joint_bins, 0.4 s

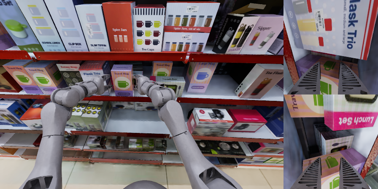R joints -43 5 -23 -103 95 5 -42, 705 64 148, 86 38 -35, -38 1 -92, 59. L joints 47 12 -14 -107 -118 22 48, 706 240 149, 88 -30 -36, 37 -1 93, 59. Camera 69 27 585, 75 0 -66, 0 -100 0

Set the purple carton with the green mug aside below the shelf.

134 133 125 138 126 130 131 126 126 133 139 129 128 117 124 127
